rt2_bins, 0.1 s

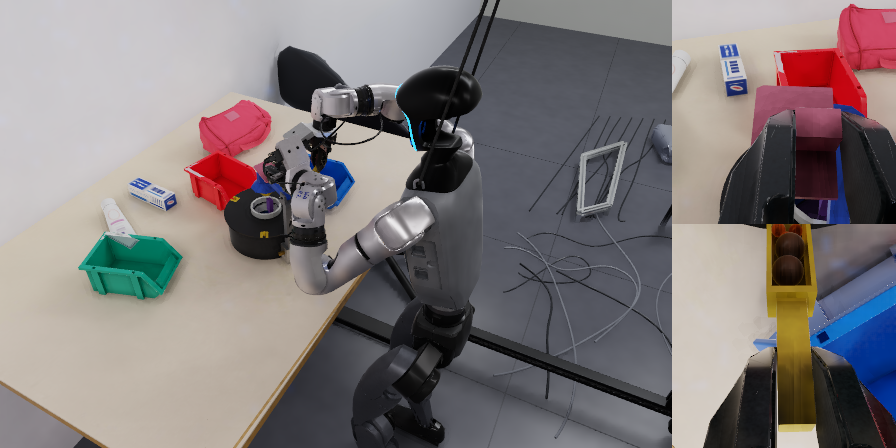R 328 -92 149, 7 14 -99, 91 -42 0, 12. L 325 85 247, 94 -30 -17, -30 -95 0, 17. Camera -285 827 881, 40 -66 -64, -85 -52 0

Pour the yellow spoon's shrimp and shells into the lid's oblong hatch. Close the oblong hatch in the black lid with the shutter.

0 128 128 128 128 128 128 255 128 128 128 128 128 128 255
